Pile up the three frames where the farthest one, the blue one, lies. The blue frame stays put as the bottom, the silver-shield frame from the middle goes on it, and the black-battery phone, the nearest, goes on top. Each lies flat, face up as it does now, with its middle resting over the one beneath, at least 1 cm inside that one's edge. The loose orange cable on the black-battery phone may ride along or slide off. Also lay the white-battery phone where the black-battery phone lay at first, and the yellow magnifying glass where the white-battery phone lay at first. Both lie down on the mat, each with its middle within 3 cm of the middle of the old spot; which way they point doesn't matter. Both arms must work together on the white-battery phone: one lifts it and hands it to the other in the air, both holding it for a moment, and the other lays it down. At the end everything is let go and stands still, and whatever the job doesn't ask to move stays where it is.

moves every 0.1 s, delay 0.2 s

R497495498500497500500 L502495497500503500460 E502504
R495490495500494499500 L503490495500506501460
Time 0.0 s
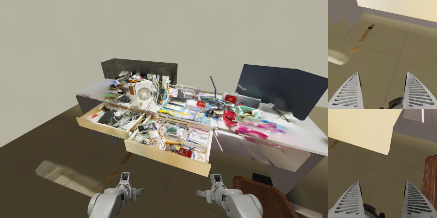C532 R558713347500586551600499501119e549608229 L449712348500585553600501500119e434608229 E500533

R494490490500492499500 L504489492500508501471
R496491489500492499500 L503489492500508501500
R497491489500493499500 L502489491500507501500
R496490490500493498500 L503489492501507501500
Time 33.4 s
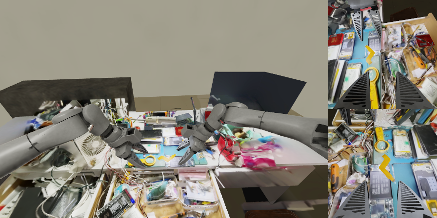C533 R521657368449586502500498600082e606566296 L476642351549586513499516401070e388556274 E500533

R503502499
R503502499
R503502499
R502501500
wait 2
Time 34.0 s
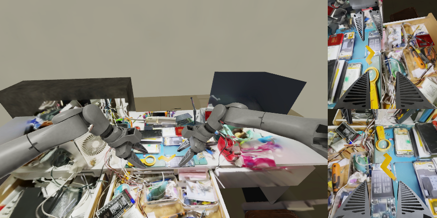C533 R521657368449586502501499600082e606566296 L476642351549586513499516401070e388556274 E500533

hold
R501505500
R501511499
R499510498
R498511498
R498511499
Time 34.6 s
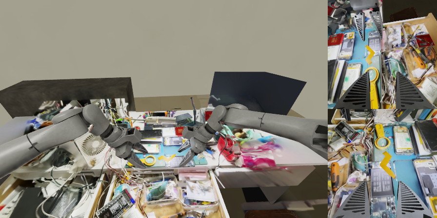C533 R522659368449586501501499600082e606567296 L476642351549586513499516401070e388556274 E500533

R499510499
R499507499
R499505500
R499503499
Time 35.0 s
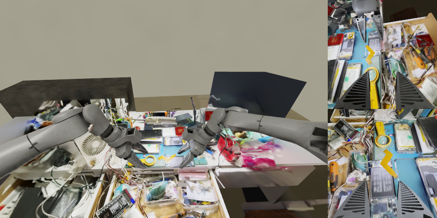C533 R522662368449586501501499600082e605568295 L476642351549586513499516401070e388556274 E500533

R499502499
R499502499
R500503500501499500474
R499502500500499500474
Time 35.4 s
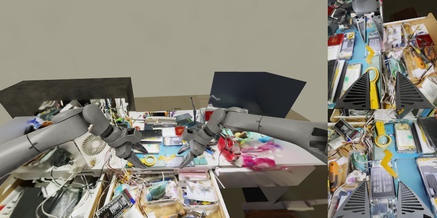C533 R522662367449586501501499600082e605568295 L476642351549586513499516401070e388556274 E500533

R500501500500500500488
R500501499500500500491
R501501499500500500492
R501501500500500500492
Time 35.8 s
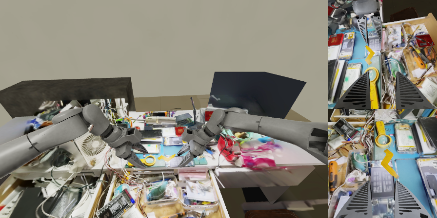C533 R521663368449586501500499600065e605569295 L476642351549586513499516401070e388556274 E500533

R501496500
R501492500
R500487502
R499482506
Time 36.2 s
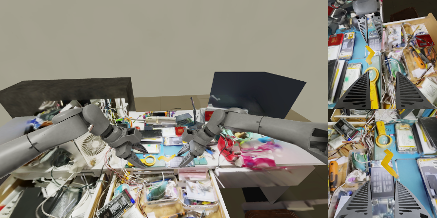C533 R522663367449586501500499600065e605568295 L476642351549586513499516401070e388556274 E500533

R498480509
R498479508
R498482507
R498488505
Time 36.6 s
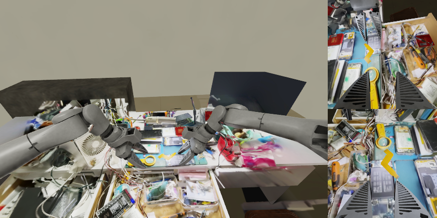C533 R522657368449586501500499600065e606567296 L476642351549586513499516401070e388556274 E500533

R498493503
R498494502
R498495502
R499497502
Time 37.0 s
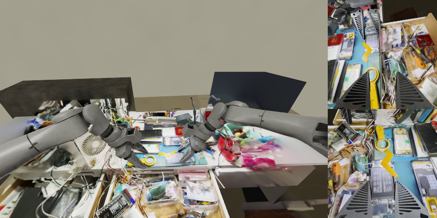C533 R522655369449586501500499600065e606566296 L476642351549586513499516401070e388556274 E500533

R499498501
R499498501
hold
hold
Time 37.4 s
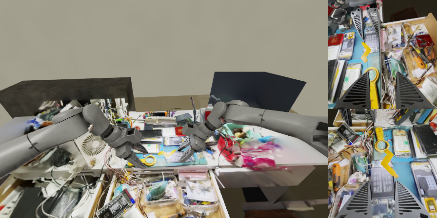C533 R522655369449586501500499600065e606565297 L476642351549586513499516401070e388556274 E500533

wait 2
R499500506e497500502
R499500521503500500490e491502507
R497500539507500501490e483503511
R497499551509499501490e476504514
R497499556510498500490e470504517
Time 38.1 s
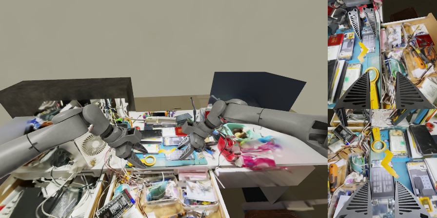C533 R522654375449586504501496600065e603566299 L476642351549586513499516401070e388556274 E500533

R497499552510498500490e469503516
R497499542509498500490e471502513
R498499532507498499490e476501510
R498500519504498499490e483500507
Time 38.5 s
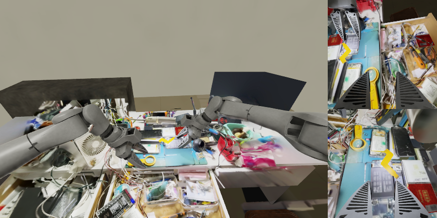C533 R522654397448584515500483598065e592567305 L476642351549586513499516401070e388556274 E500533

R498500508e491500504
R499501502
hold
hold
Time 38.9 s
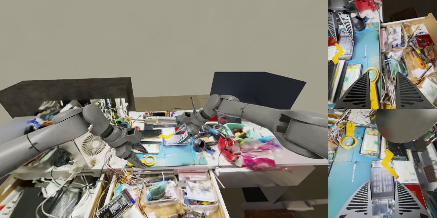C533 R522654402449584517499480598065e587567307 L476642351549586513499516401070e388556274 E500533

hold
hold
R501504502
R501506504
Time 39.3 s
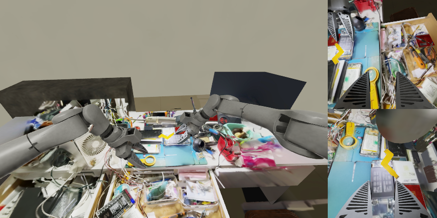C533 R522654402449584517499479598065e586567307 L476642351549586513499516401070e388556274 E500533

R500507504
R499507502
R499507500
R499508498
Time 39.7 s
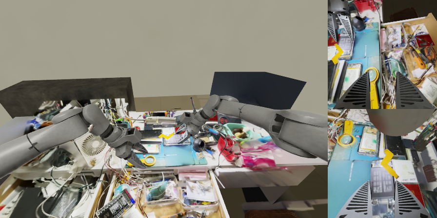C533 R522655404449584518499479598065e584567308 L476642351549586513499516401070e388556274 E500533

R500507497
R500507497
R501506497
R500505497500500500514
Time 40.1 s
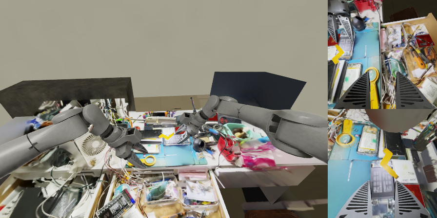C533 R522656405449584518498479598065e582568308 L476642351549586513499516401070e388556274 E500533

R500504497500500500508
R502504498499500500505
R502503499
R499497497
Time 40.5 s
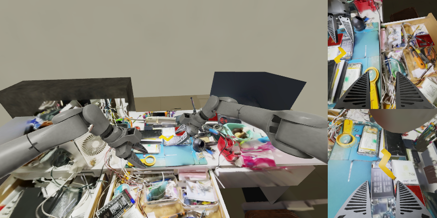C533 R522657404449584518498478598073e583568308 L476642351549586513499516401070e388556274 E500533

R499492497
R503490497500501500512
R502487497500501500512
R502489500500501500507
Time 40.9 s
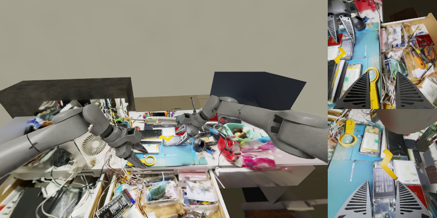C533 R521656402449584516497479598076e584568307 L476642351549586513499516401070e388556274 E500533

R502493503
R501495504
R500496503
R500496503
